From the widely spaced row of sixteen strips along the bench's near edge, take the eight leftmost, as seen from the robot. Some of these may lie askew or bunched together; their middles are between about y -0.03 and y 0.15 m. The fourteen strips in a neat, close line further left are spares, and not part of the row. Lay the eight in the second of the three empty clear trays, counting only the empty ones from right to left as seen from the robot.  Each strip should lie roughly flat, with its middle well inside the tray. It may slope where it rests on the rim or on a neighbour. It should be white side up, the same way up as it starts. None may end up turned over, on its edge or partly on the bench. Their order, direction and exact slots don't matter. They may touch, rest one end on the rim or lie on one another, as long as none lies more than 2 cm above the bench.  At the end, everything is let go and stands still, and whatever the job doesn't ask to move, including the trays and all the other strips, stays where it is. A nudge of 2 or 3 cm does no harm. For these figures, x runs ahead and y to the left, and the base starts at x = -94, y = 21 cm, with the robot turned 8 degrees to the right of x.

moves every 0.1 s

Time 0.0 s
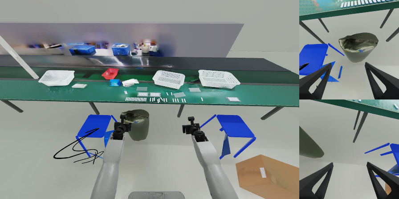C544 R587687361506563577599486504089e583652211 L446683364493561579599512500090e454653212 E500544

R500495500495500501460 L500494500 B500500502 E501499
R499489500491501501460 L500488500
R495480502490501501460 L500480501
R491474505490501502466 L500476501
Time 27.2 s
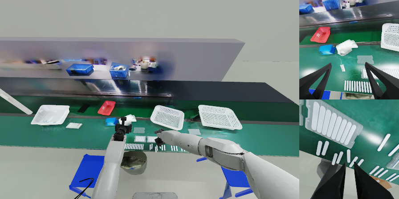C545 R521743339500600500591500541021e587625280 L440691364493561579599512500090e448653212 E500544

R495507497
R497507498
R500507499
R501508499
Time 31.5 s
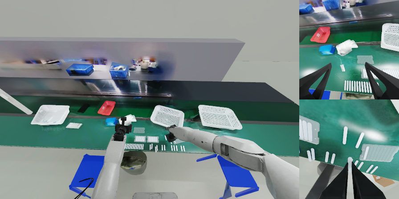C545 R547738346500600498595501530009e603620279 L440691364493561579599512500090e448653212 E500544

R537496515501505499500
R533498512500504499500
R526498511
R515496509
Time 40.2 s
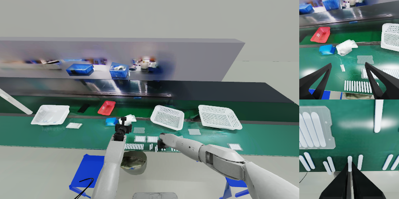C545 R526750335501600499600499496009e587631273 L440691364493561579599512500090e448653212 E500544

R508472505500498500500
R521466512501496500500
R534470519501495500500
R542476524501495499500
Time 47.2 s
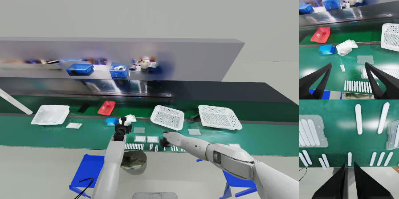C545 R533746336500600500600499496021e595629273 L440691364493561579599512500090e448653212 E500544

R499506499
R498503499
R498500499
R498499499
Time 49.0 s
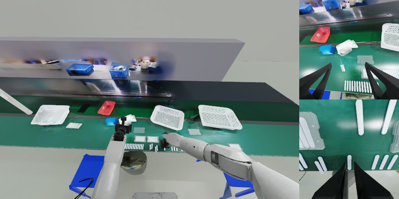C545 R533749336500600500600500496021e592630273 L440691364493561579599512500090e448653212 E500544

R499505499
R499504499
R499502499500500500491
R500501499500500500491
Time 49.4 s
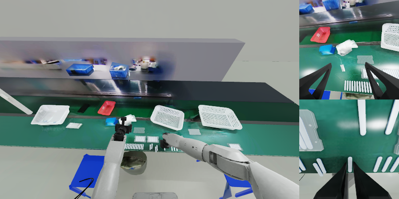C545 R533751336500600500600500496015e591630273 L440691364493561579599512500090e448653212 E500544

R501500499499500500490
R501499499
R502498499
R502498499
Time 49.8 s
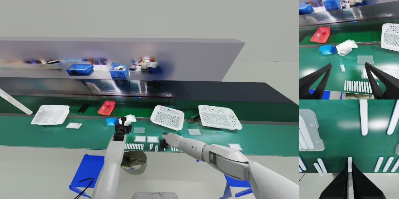C545 R532751336500600500600500496009e591630273 L440691364493561579599512500090e448653212 E500544

R501489499
R501480500
R513469507500498501500
R528463516501495500500
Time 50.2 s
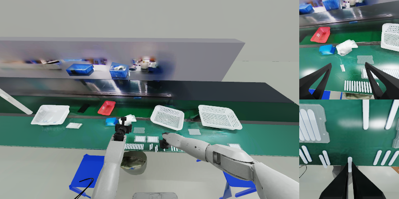C545 R532745334499600498600501500009e596628273 L440691364493561579599512500090e448653212 E500544

R541469524501494499500
R545478528502494499500
R540484524501494499500
R524490512500496499500
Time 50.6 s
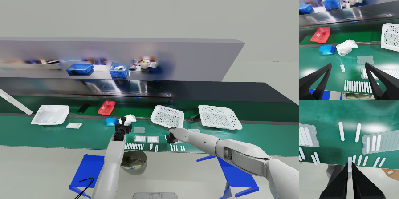C545 R546737342500600499600500508009e605622276 L440691364493561579599512500090e448653212 E500544

R523494513500496500500
R527497516500493500500e508486509
R536496519500492499500
R529492520501497499500
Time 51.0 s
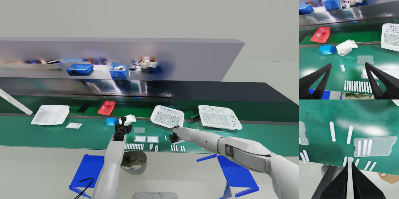C545 R556738346500600498598501518009e608618278 L440691364493561579599512500090e448653212 E500544

R528492521501498499500
R526496517501496500500
R526497515501496499500
R517496511
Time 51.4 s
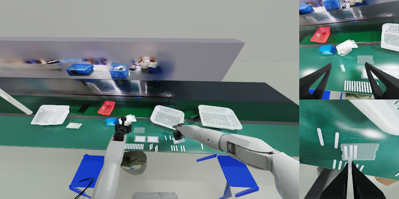C545 R565738351500600499598500522009e609616280 L440691364493561579599512500090e448653212 E500544

R513500509500499500500
R511504508
R512506507e493504499
R504503506500499500500e492505498
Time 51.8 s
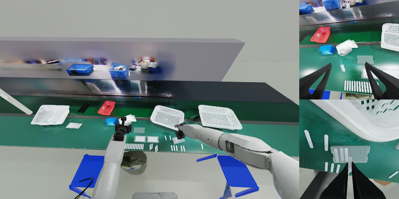C545 R571740354501600499597499523009e608616280 L440691364493561579599512500090e448653212 E500544

R498504502
R498507497
R498508497
R499507498
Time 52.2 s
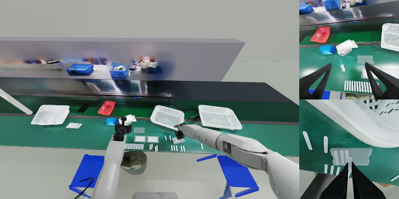C545 R570743354500600499597500523009e605618280 L440691364493561579599512500090e448653212 E500544

R499506500
R498502500
hold
hold
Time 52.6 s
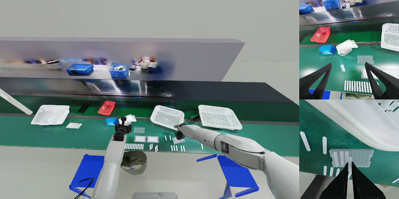C545 R570744354500600499597500523009e604619280 L440691364493561579599512500090e448653212 E500544

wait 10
R501502500
R502504501
R501506501
R499507499
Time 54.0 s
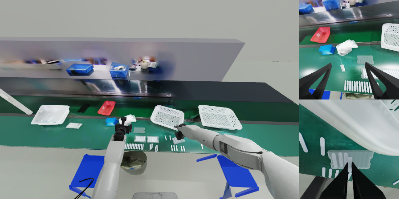C545 R571746355500600499597500523009e602619280 L440691364493561579599512500090e448653212 E500544

R498505500
R498504499
R499501500500500499506e496504496
R500500501500500499506e498504496
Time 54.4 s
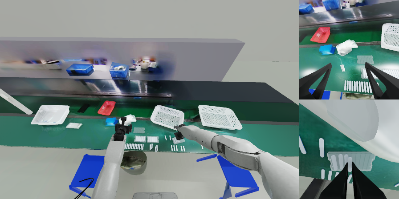C545 R570747355500600500597500523012e600621280 L440691364493561579599512500090e448653212 E500544

R500500498
R501500498
R500490499
R500481500500499500500
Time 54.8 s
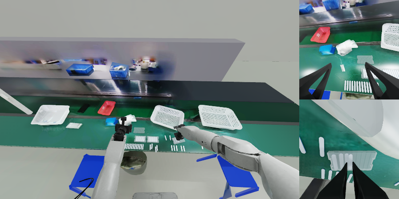C545 R570747354501600499597499524014e600621279 L440691364493561579599512500090e448653212 E500544

R486477498500494501500
R480478497501490500500
R478481500501491500500
R471486498501489501540
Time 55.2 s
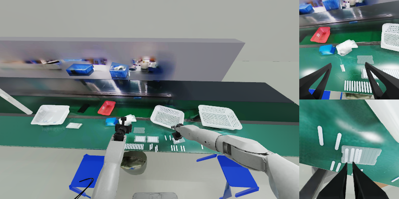C545 R562741352500600499594500534020e605618280 L440691364493561579599512500090e448653212 E500544

R467490495501485500540
R473492496500488500540
R468493497500487501522
R466494498501484501510
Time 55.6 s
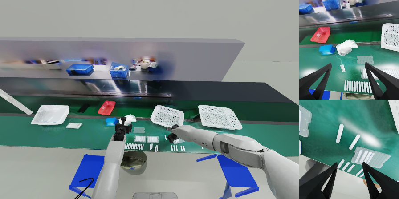C545 R552740348501600499586500552067e603617282 L440691364493561579599512500090e448653212 E500544

R464494498501482500500
R460494497500482501500e482501506
R460493498501481501500e482503504
R462495496501482501500
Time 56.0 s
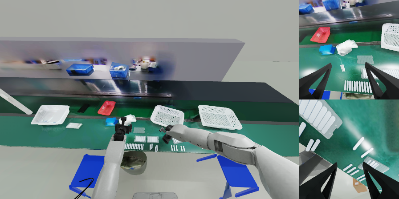C545 R539739347501600500569499572067e597617285 L440691364493561579599512500090e448653212 E500544

R466499490499482500500
R466497494500481500500
R463492501501482501500e481502503
R461490504502482501500e480504501
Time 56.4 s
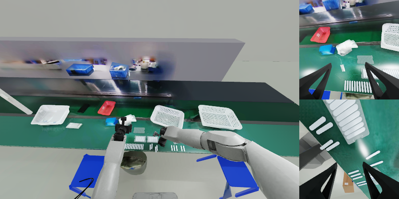C545 R528740343501600499550500587067e590617288 L440691364493561579599512500090e448653212 E500544

R463496496501483501500
R466502486499481500500
R463498490500482500500
R459492500501483501500e474504500
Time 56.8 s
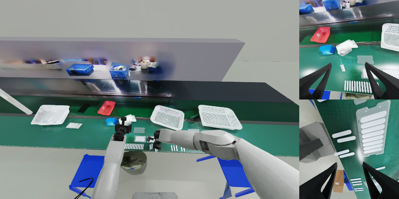C545 R513740338502600498524501597067e581618289 L440691364493561579599512500090e448653212 E500544

R468489507502489501500e482508494
R472497499501491501500
R477507487499491500500
R478507488499491499500
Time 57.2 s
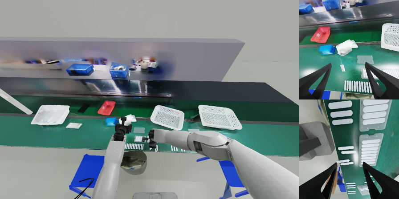C545 R503740338501600500511500599067e574620289 L440691364493561579599512500090e448653212 E500544

R482500496500495500500e487510490
R485502500500496501500e488514486
R493510498
R502518491498498499500
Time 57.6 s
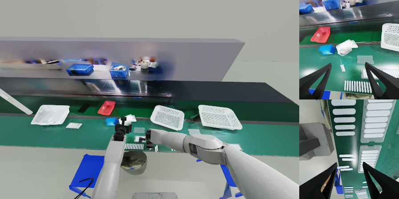C545 R497742338500600500506500600067e568624285 L440691364493561579599512500090e448653212 E500544

R499513493
R496506499e490511487
R494503501e490512485
R497507497
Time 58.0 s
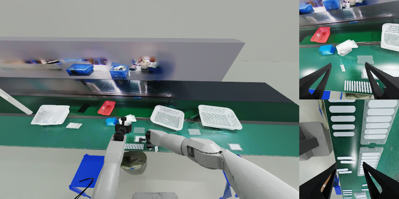C545 R497744339500600501505499600067e565627281 L440691364493561579599512500090e448653212 E500544

R501512491
R501509496
R499502500
R498498501e497502495
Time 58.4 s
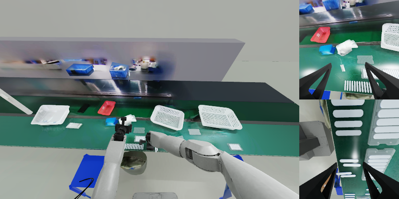C545 R497748337500600500505500600067e563629280 L440691364493561579599512500090e448653212 E500544

R499497502e499502496
hold
R501501497
R501500498
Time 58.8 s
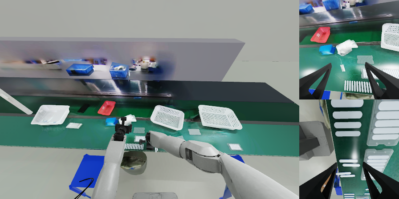C545 R497748337500600500505500600067e563630279 L440691364493561579599512500090e448653212 E500544

hold
R499498500
R499498500
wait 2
R500498500
R499498500
R498499498
R497500496
R497502496
R498502498
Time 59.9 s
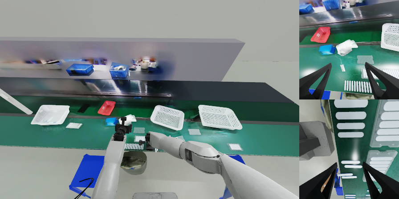C545 R496749336500600499505501600067e562630278 L440691364493561579599512500090e448653212 E500544

hold
Re499502496
R501499502e500501496
hold
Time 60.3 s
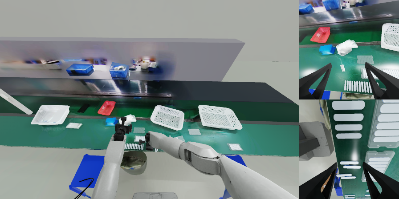C545 R496749336500600500505500600067e561631277 L440691364493561579599512500090e448653212 E500544

R502500498
R500497501
R501497502
R499497502
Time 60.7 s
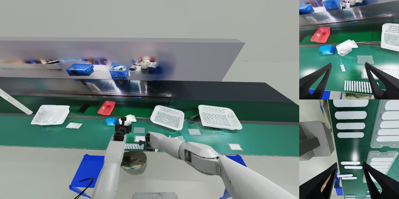C545 R496749336500600500505500600067e561631277 L440691364493561579599512500090e448653212 E500544

hold
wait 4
R500501499501499500500
R500504498
R500505498
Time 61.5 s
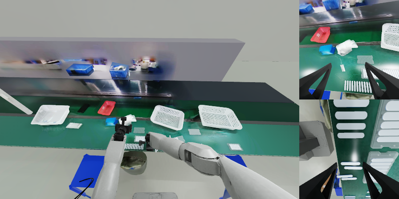C545 R496750336500600500504500600067e561631276 L440691364493561579599512500090e448653212 E500544

R500505499
R499502501500500499489
R498500501500500500489
R498498500500499500485
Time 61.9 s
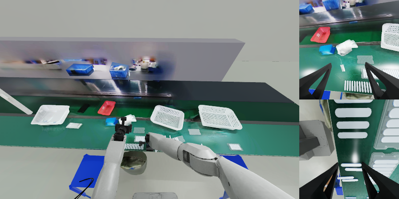C545 R496751335501600499504501600060e559632276 L440691364493561579599512500090e448653212 E500544

R499498502501499501489
R499498503501499501491e499501496
R501498504e500501496
R501492498
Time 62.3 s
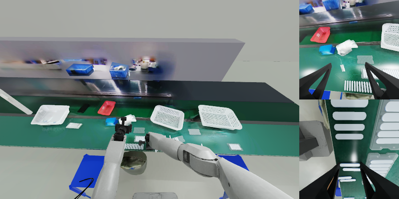C545 R496751336500600501503499600052e560632275 L440691364493561579599512500090e448653212 E500544

R502484497
R511471504
R524463511501498500500
R538467518501497499500
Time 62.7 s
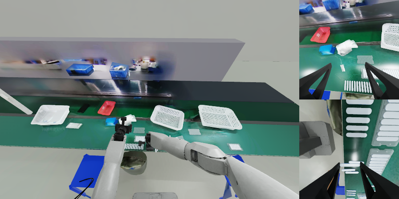C545 R498742333499600498500502600052e571630277 L440691364493561579599512500090e448653212 E500544

R545476521502498499500
R542482519502498499500
R538488514501497499500
R538493513500496499500
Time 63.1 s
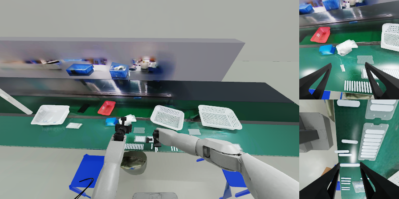C545 R514738338500600499498501600052e585626280 L440691364493561579599512500090e448653212 E500544

R534493513501496500500e522495497
R535492515501496500500e523495496
R539494515501497500500
R539497511500497499500
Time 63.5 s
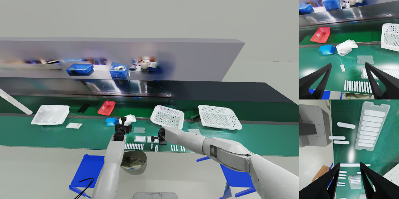C545 R526737342499600499492501600052e593624279 L440691364493561579599512500090e448653212 E500544

R541496512501496499500
R539493515501496499500
R538492517501496499500
R539492517501496499500
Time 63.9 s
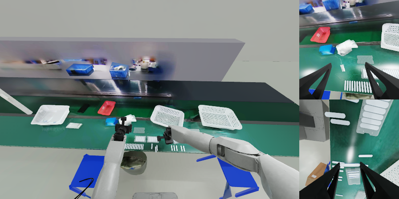C545 R540737345499600499486501599052e600621279 L440691364493561579599512500090e448653212 E500544

R539493516501496499500e517494495
R540494514501497499500e516495494
R540496513501498499500
R541498510500497499500
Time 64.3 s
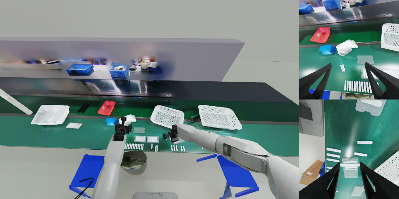C545 R553737349499600499481500598052e606619278 L440691364493561579599512500090e448653212 E500544

R539496512501497499500
R537495514
R534494515501498499500
R529495513
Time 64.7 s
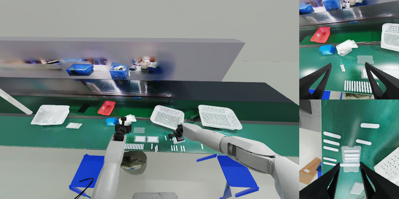C545 R565738352499600499478501598052e610618277 L440691364493561579599512500090e448653212 E500544

R517495509
R511500507
R508504506
R507506506501499499500
